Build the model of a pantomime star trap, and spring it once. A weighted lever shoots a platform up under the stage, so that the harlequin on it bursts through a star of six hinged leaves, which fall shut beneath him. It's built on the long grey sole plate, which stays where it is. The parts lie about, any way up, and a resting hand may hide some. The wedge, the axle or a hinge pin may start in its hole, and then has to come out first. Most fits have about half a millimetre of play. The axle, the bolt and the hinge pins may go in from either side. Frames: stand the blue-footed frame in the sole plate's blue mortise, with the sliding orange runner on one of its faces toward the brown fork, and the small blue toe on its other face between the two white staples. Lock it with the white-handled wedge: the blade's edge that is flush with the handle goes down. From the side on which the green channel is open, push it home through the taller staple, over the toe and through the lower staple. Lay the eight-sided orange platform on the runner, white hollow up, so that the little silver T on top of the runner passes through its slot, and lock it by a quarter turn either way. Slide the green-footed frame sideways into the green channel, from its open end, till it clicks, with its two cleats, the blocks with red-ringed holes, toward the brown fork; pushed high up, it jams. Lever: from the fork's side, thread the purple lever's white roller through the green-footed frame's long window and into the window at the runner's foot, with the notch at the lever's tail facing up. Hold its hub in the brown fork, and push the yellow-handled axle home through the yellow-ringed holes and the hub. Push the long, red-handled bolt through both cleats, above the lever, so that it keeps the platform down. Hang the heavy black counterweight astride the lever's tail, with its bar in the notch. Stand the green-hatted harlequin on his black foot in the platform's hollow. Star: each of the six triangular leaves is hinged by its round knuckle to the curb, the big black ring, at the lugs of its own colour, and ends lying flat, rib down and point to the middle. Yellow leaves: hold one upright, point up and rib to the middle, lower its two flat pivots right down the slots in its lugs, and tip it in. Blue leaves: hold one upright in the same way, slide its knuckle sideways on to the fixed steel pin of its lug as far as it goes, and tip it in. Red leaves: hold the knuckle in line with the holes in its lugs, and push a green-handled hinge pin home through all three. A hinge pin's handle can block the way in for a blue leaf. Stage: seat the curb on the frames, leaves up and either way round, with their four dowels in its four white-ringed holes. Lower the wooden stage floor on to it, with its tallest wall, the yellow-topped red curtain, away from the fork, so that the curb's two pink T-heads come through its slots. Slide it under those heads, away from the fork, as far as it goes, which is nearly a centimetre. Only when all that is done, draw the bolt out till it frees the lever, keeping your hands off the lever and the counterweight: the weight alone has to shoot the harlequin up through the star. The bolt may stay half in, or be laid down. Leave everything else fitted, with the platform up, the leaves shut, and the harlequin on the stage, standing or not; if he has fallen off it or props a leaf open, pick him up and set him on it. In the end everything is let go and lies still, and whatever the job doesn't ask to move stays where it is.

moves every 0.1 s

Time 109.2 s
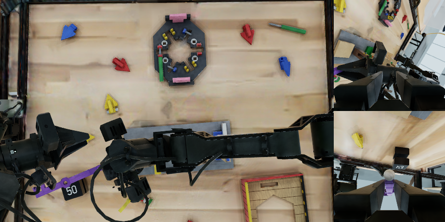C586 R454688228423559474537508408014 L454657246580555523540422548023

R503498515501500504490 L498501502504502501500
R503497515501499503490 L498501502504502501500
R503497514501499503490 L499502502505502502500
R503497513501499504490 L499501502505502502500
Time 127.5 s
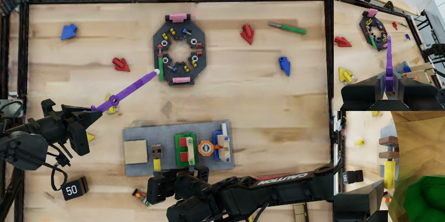C586 R486701223431569521571570506016 L457671261576555535565434462010

R500500495
R500500496
R500500496
R500500496
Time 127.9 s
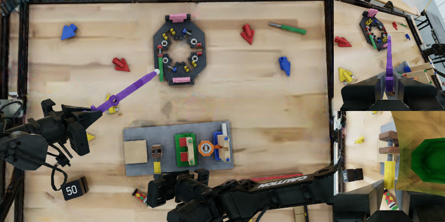C586 R486701221431569521571570506016 L457671261576555535565434462010

R500500495
R500500496
R500500495
R500500495
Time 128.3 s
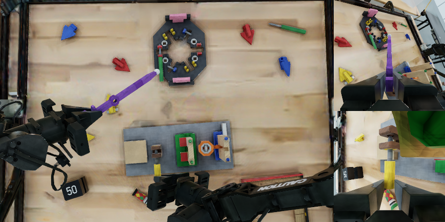C586 R486701220430569521571570506016 L457671261576555535565434462010

R500499495
R500499496
R500499496
R500500496
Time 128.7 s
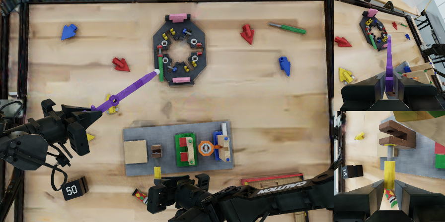C586 R486701218431569521571570506016 L457671261576555535565434462010

R501500495
R500500496
R500500496
R501500496
